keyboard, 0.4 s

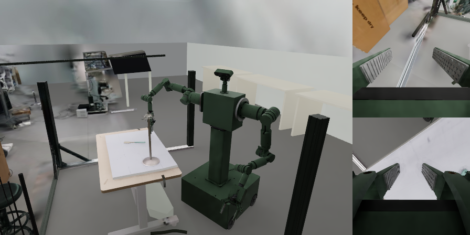R -258 948 2175, 0 100 0, -16 0 -99, 52. L 327 1119 1186, -49 67 -55, -73 3 69, 85. Base. Camera 994, 0 34 94, 100 0 0

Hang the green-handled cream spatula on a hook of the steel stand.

B 19 0 2.2
